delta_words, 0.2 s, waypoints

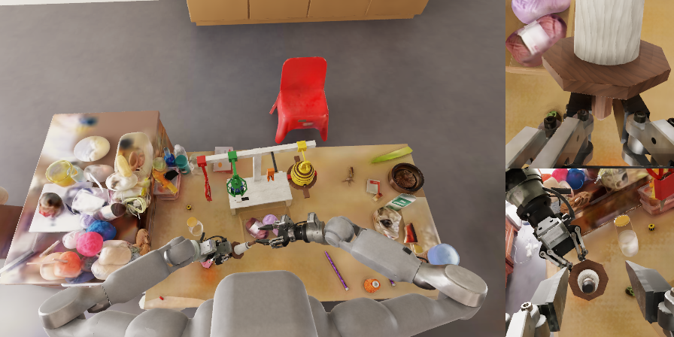R 15 1121 297, -90 42 7, 20 27 94, 54. L -87 1270 264, 57 80 17, 22 4 -97, 17. Camera 1451, -1 89 46, 100 1 0

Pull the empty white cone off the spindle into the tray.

R left 19 down 28 near 14 tipnear 1 ccw 2 open 1 L right 1 away 1 tipaway 0 close 17
